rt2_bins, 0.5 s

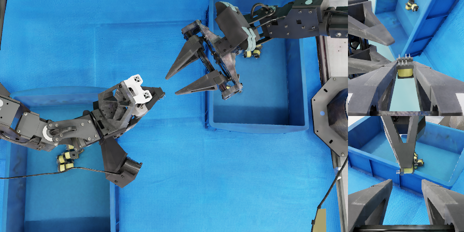R 24 -18 225, -49 83 -25, 86 51 1, 31. L -3 21 221, 44 -74 -50, -25 43 -86, 14. Camera -163 9 802, 21 -4 -98, 0 -100 4

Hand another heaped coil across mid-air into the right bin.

0 120 140 126 126 130 135 123 128 128 128 128 128 127 255
